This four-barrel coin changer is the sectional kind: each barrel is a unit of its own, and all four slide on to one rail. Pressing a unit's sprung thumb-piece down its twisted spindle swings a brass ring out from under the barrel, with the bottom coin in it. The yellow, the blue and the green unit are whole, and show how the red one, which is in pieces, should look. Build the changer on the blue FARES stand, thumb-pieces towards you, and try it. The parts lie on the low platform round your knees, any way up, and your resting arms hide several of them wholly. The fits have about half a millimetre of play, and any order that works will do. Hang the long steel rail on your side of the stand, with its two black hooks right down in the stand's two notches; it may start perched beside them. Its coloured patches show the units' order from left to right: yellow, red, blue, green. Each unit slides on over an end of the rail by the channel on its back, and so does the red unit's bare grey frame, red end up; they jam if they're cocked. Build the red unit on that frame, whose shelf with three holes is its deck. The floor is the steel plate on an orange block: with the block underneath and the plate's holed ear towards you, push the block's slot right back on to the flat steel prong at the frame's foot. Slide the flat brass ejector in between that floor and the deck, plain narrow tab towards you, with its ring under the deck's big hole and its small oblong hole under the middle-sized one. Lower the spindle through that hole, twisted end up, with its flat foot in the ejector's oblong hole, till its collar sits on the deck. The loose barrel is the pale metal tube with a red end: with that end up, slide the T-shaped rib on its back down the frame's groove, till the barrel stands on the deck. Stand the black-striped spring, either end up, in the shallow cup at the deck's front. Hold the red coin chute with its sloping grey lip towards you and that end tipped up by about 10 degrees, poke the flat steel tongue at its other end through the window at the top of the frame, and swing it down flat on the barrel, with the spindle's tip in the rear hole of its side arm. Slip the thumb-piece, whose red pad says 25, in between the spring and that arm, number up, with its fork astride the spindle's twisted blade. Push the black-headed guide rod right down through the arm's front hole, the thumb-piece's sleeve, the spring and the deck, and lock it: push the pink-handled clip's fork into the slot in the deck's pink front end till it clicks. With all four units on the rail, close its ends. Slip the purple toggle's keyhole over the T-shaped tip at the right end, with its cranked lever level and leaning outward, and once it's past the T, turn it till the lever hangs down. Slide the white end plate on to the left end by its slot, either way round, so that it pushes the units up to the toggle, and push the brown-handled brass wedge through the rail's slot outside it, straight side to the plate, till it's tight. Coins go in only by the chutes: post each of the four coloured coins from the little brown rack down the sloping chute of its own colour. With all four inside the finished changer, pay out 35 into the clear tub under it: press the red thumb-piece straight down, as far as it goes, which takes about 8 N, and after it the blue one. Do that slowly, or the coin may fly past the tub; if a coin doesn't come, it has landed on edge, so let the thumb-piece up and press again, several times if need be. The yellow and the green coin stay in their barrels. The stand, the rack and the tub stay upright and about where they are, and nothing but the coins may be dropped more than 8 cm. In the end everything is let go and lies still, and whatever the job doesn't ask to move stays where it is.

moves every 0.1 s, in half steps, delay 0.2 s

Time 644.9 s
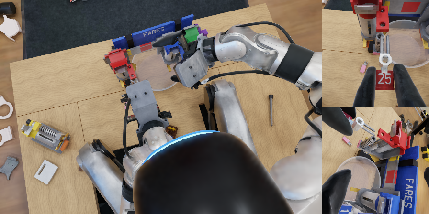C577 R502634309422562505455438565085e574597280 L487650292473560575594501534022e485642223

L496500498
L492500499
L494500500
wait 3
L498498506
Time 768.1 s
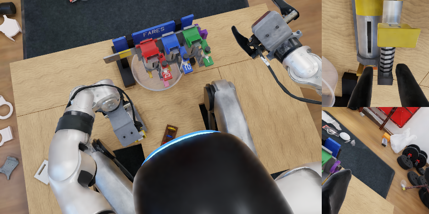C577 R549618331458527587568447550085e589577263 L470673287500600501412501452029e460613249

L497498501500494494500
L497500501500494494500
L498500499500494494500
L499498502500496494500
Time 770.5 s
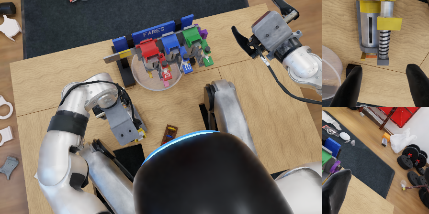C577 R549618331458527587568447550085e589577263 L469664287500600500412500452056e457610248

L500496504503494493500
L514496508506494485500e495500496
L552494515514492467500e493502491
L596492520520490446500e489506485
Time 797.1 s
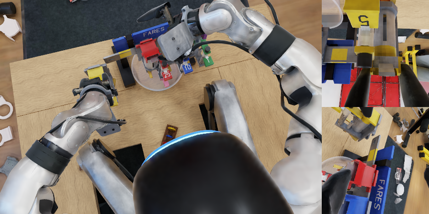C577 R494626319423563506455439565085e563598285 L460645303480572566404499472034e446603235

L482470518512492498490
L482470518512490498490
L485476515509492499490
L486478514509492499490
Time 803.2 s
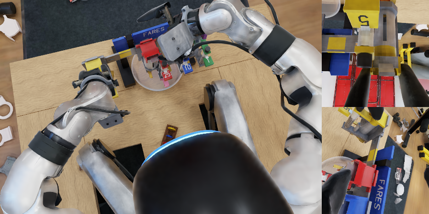C577 R494626319423563506455439565085e563598285 L459641306475571566406498466034e447602239

L504502500
L504502502
L504500502
L504498500
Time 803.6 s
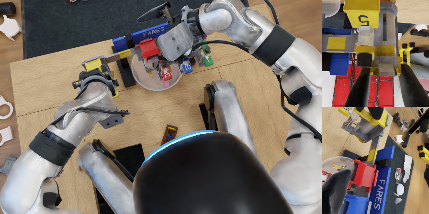C577 R494626319423563506455439565085e563598285 L459641306475571566406499465034e447602239

L504500500
L504500500
L504498500
L504498500
hold
L504498500
L504498502
L498500499
L494500498
L491498496
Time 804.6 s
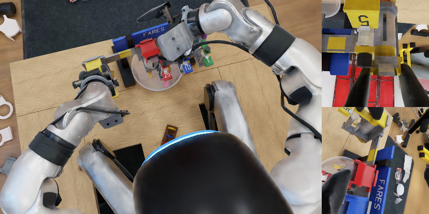C577 R494626319423563506455439565085e563598285 L459641306475571566406499466034e447602238

L490498494
L493500495
L495500496
hold
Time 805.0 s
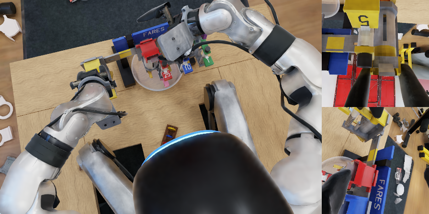C577 R494626319423563506455439565085e563598285 L458641306476571566406499467034e447602237

hold
hold
hold
hold
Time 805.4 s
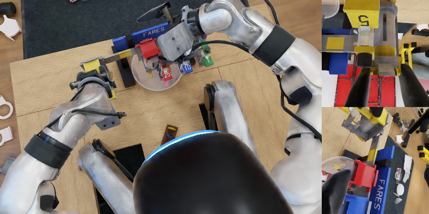C577 R494626319423563506455439565085e563598285 L458641306476571566406499467034e446601237

hold
L496502500
L496502500
L496502500
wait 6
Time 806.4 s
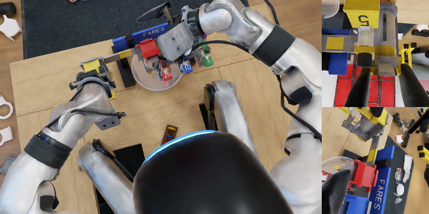C577 R494626319423563506455439565085e563598285 L458641306476571566406500467034e446602237

hold
L502500501499498502490
L504500500
L508500501
L510500502
L514500503
L512500503
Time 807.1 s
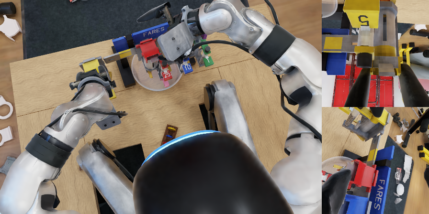C577 R494626319423563506455439565085e563598285 L458641306475571566406499465034e447602238

L512498503
L514498503
L512498503
L509498504
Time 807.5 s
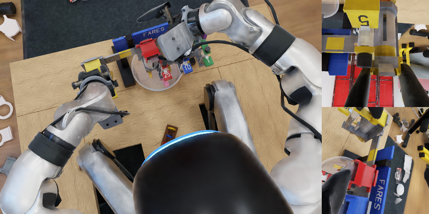C577 R494626319423563506455439565085e563598285 L459641306474571566406498465034e447602238

L508498501
L508498501
L508498501
L508498501
L508498501
L508498501
L508500501
L506502500
L504502502
L505502504
L505500504
L503496503
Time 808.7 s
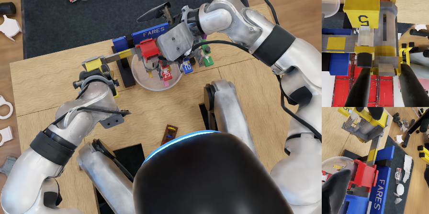C577 R494626319423563506455439565085e563598285 L460641306474571566406499465034e447602239

L504494502
L504494500
L503494497
L504496495
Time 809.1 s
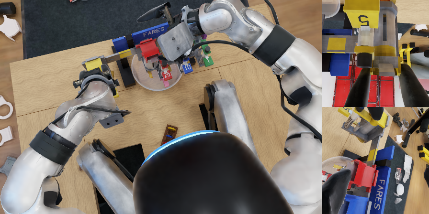C577 R494626319423563506455439565085e563598285 L460641307474571565406498465034e447602239

L506498496
L506502496
L504504500
L506504502
L506502502
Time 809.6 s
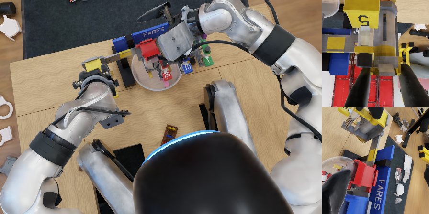C577 R494626319423563506455439565085e563598285 L459641306474571566407498464034e447602239

L506500502
L506500500
L504500500
L504498500
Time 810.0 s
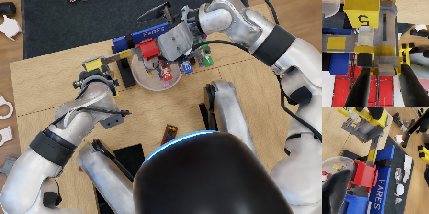C577 R494626319423563506455439565085e563598285 L460641306474571566406499465034e447602239

L504500500
L504500500
L504498502
L504498500
L504498500
L502500501
L498500499500500500490
L494500498
L493500497
L491500496
L490502494
L493502495
L497502497
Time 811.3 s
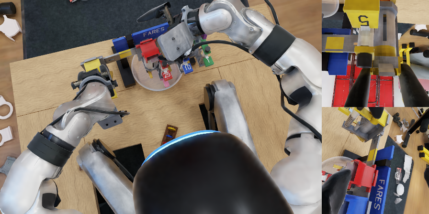C577 R494626319423563506455439565085e563598285 L458641306475571566406499465034e447602238

hold
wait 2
L502500501502502501490
L504500502
L506498502
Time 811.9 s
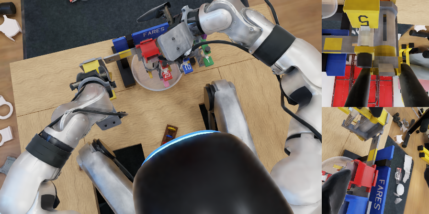C577 R494626319423563506455439565085e563598285 L458641305475571566406499466034e447602238

L505498504
L507498505
L508498506
L510498506
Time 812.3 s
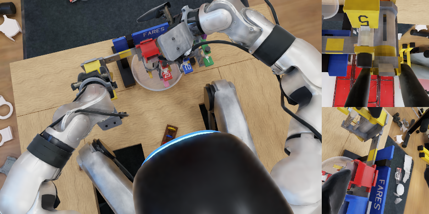C577 R494626319423563506455439565085e563598285 L459641305475571566406498465034e447602238

L512498507
L512498507
L510498506
L511498505
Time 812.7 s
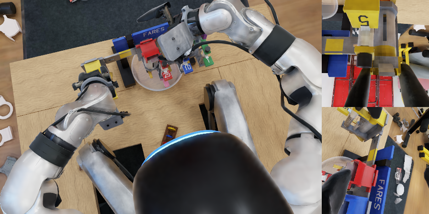C577 R494626319423563506455439565085e563598285 L459641306473571566407498464034e447602238

L509498504
L507498503
L507498503
L507498503
L507498503
L506500500
L506500500
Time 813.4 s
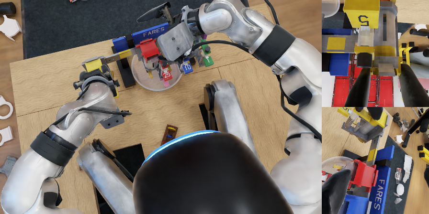C577 R494626319423563506455439565085e563598285 L460641306474570566406498465034e447602239

L504502500
L503504499
L504504502
L503504503
L502502505
L502500505
L501498503
L504496502
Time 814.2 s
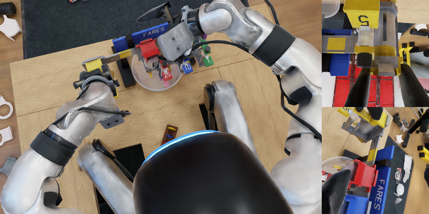C577 R494626319423563506455439565085e563598285 L460641306474571566406498465034e447602239

L504496500
L505494498
L504496495
L504500495
L506502496
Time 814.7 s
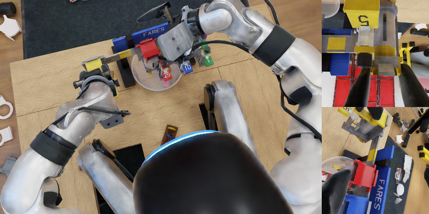C577 R494626319423563506455439565085e563598285 L460641306474570566406498465034e447602239

L505506498
L504506500
L504506502
L504504502
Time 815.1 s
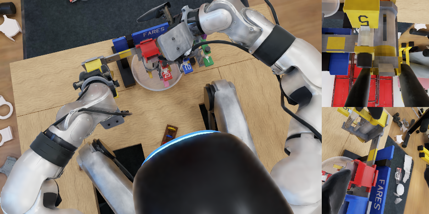C577 R494626319423563506455439565085e563598285 L460641306474570566407498464034e447602238

L504500502
hold
L504500500
hold
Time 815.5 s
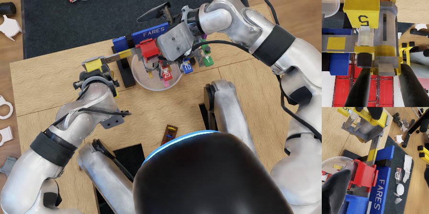C577 R494626319423563506455439565085e563598285 L460641306474570566406498465034e447602238

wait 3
R512496503
R520492504
R524490505
R514492502
